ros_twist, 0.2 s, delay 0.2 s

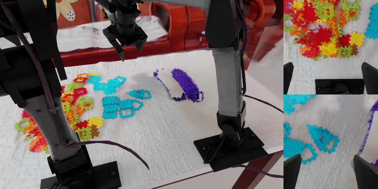R 344 6 185, 50 -2 -86, 30 -94 19, 68. L 270 274 302, 46 -1 -89, -1 -100 1, 87. Camera -278 136 529, 73 -21 -65, -27 -96 0

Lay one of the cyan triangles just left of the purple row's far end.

right_twist: {linear: {x: -0.032, y: -0.032, z: -0.149}, angular: {x: -0.21, y: 0.55, z: 0.85}}
right_gripper: {position: 0.067}
left_twist: {linear: {x: 0.000, y: 0.000, z: 0.000}, angular: {x: 0.00, y: 0.00, z: 0.00}}
left_gripper: {position: 0.087}
